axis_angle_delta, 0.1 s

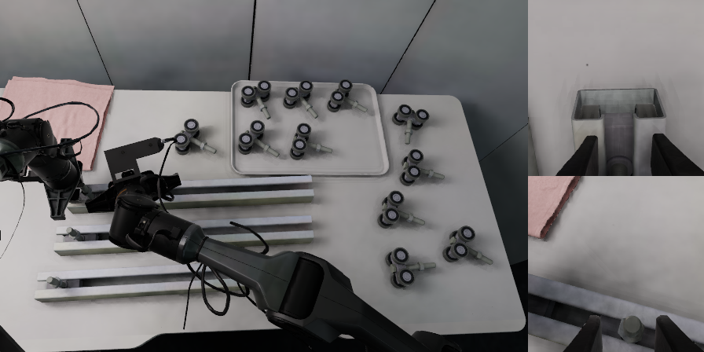R 347 200 121, 61 21 -77, 32 -95 0, 29. L 354 335 54, 0 0 -100, 100 5 0, 30. Camera 28 22 843, 42 -9 -90, -3 -100 9

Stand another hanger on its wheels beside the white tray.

right position: 1.5 -4.3 -0.3; rotation: -0.55 0.22 0.80 5.2; gripper: 3.0
left position: -0.5 0.1 -1.4; rotation: 0.01 0.97 -0.26 1.6; gripper: 3.0
